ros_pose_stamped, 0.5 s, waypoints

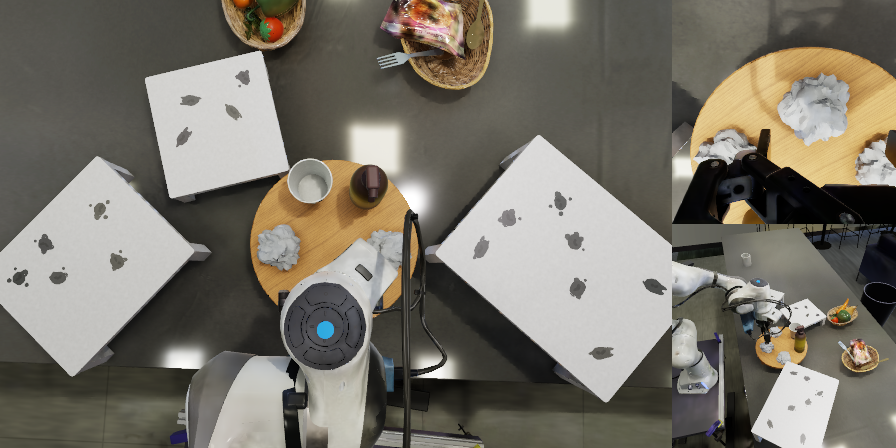R 371 32 168, 0 0 -100, -8 100 0, 87. Camera 425 20 899, 8 2 -100, 8 -100 -1
pose: {position: {x: 0.3715, y: 0.0320, z: 0.1676}, orientation: {x: 0.041, y: -0.999, z: -0.001, w: 0.001}}
gripper: {position: 0.0874}

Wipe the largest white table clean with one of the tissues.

pose: {position: {x: 0.3740, y: 0.0307, z: 0.0769}, orientation: {x: 0.042, y: -0.999, z: 0.000, w: 0.000}}
gripper: {position: 0.0880}
